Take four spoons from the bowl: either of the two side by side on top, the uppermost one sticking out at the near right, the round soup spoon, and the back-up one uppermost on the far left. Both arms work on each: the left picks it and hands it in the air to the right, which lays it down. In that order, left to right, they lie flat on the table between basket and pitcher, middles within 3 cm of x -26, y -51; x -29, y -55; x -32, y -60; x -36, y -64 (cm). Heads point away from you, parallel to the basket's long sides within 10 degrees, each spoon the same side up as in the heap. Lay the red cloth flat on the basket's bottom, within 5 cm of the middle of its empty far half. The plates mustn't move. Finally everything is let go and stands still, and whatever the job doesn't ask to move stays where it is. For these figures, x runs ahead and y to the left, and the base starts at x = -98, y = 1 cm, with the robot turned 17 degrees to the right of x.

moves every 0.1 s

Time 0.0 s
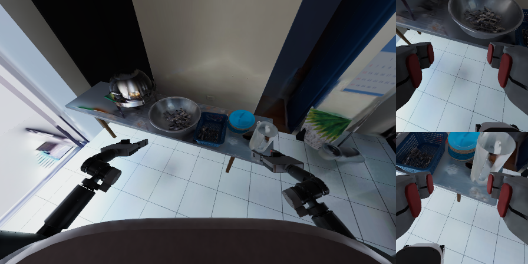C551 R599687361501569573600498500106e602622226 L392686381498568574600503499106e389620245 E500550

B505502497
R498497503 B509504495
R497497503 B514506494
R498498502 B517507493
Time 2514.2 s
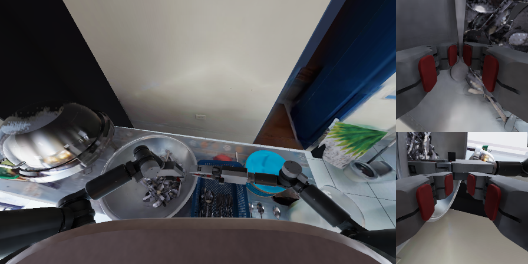C550 R492666321404519520479403491030e611622250 L472715327528596508405527514021e407614270 E500550

hold
hold
hold
hold
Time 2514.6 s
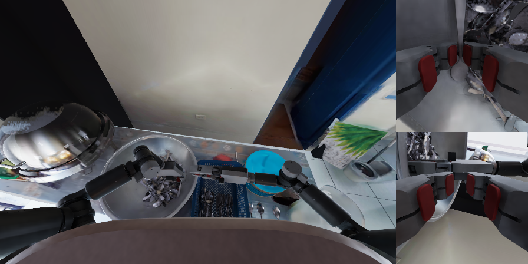C550 R492666321404519520479403491029e611622250 L472715327528596508405527514021e407614270 E500550

hold
R500500500500500500506
hold
hold
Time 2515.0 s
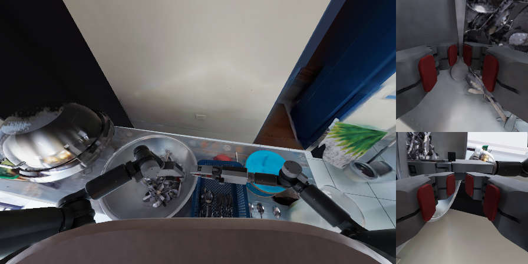C550 R492666321404519520479403491029e611622250 L472715327528596508405527514021e407614270 E500550

R500501500500500500507
hold
hold
hold
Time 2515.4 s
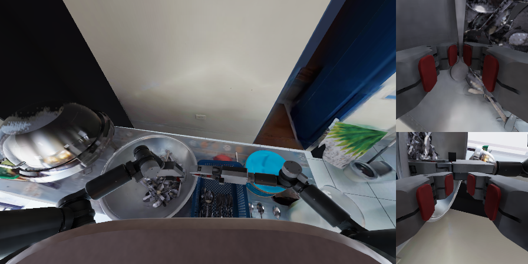C550 R492666321404519520479403491032e611622250 L472715327528596508405527514021e407614270 E500550

hold
hold
hold
hold
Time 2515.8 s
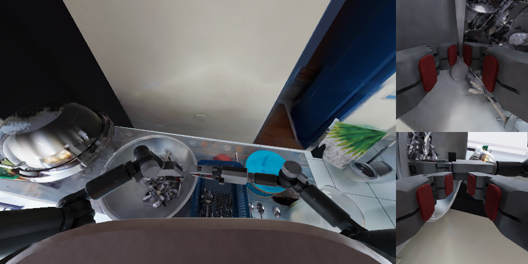C550 R492666321404519520479403491030e611622250 L472715327528596508405527514021e407614270 E500550

hold
L500500500499500496500
R500500500500500500506 L500499500499500491500
L498500500500499495496
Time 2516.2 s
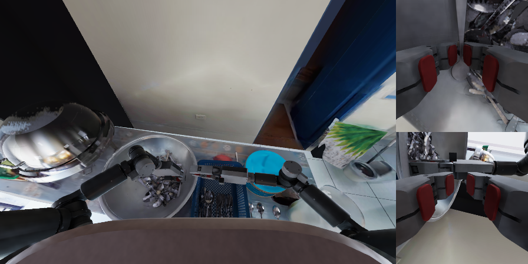C550 R492666321404519520479403491030e611622250 L472715327534594507407533514021e404614270 E500550

L498502500
R500500500500500500505 L500502500
L501501500
L501501500
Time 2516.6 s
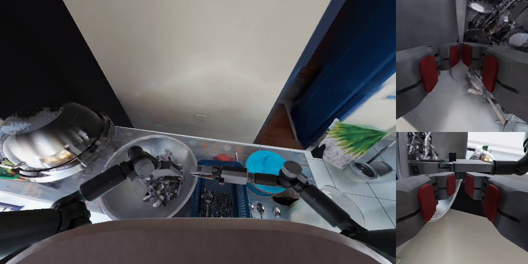C550 R492666321404519520479403491024e611622250 L472715328535593508407533513015e403615269 E500550

R500500500500500500505 L501502500
L501502500500500500496
L500502500
L500502500500501500505
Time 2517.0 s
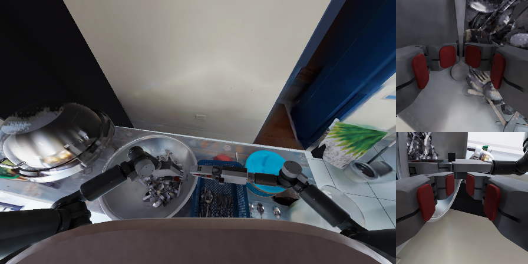C550 R492666321404519520479403491030e611622250 L472716328535594508407533514004e404615269 E500550

R500500500500500500505
R500500500 L500500500500500500507
hold
R500500500500500500505 L500500500500500500506
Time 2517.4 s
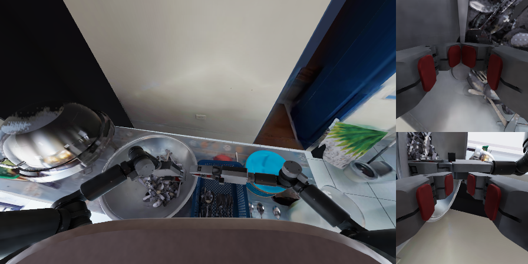C550 R492666321404519520479403491032e611622250 L472716328535593508407534514005e404615269 E500550

hold
hold
R501500500500501500505 L500500500500500500505
L500500500500500500505
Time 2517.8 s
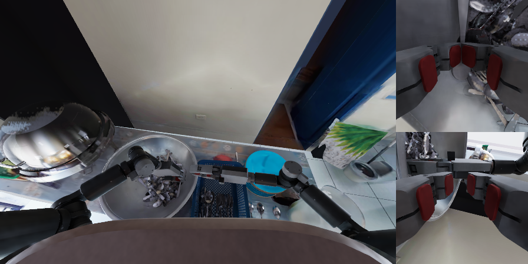C550 R492665322404518520479403491029e611622250 L472716328535593508407534514006e404615269 E500550

hold
hold
R500500500500500500505
hold
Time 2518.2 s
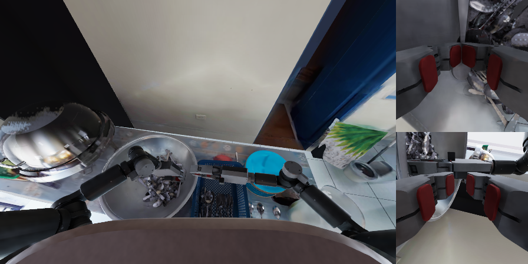C550 R492665322404518520479403491029e611622250 L472716328535593508407534514006e404615269 E500550

hold
R500500500500500500506
hold
hold
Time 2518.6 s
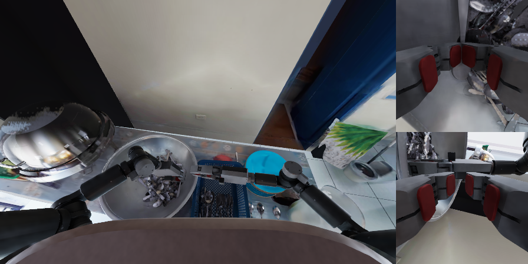C550 R492666321404518520479403491025e611622250 L472716328535593508407534514006e404615269 E500550

R500501500500500500506
hold
hold
R500500500500500500505
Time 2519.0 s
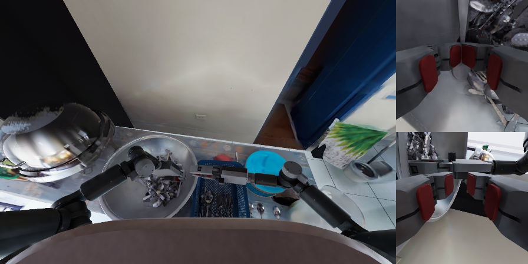C550 R492666321404519520479403491032e611622250 L472716328535593508407534514006e404615269 E500550

hold
hold
hold
hold
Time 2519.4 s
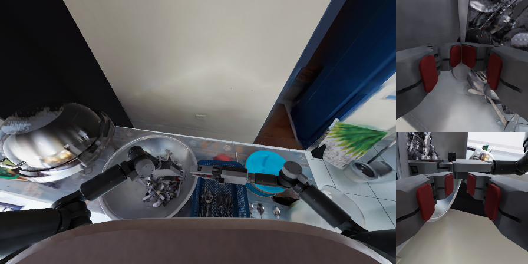C550 R492666321404519520479403491029e611622250 L472716328535593508407534514006e404615269 E500550

hold
hold
R500500500500500500505
hold
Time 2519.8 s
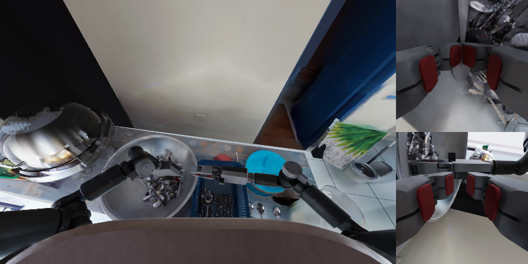C550 R492666321404519520479403491027e611622250 L472716328535593508407534514006e404615269 E500550

hold
R500500500500500500507
hold
hold
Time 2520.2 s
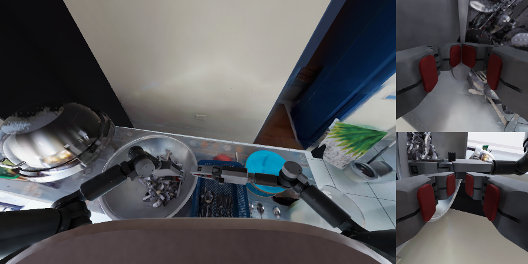C550 R492666321404519520479403491029e611622250 L472716328535593508407534514006e404615269 E500550

R500500500500500500505
hold
hold
hold
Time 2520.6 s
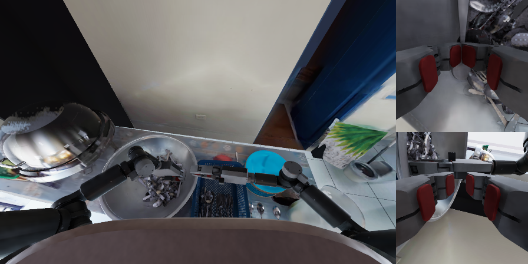C550 R492666322404519520479403491030e611622250 L472716328535593508407534514006e404615269 E500550

R501500500500500500505
hold
hold
R500500500500500500506
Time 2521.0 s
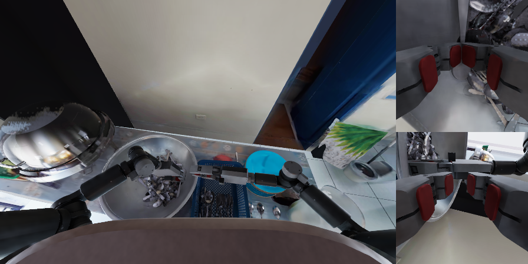C550 R492666321404519520479403491032e611622250 L472716328535593508407534514006e404615269 E500550

hold
hold
R500500500500500500505
hold
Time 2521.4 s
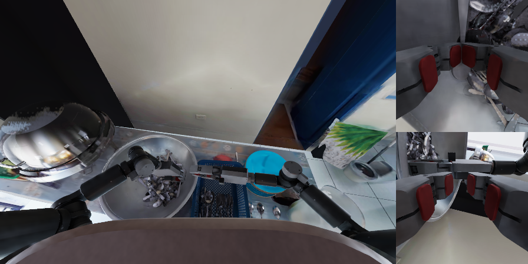C550 R492666321404519520479403491029e611622250 L472716328535593508407534514006e404615269 E500550

hold
hold
hold
hold
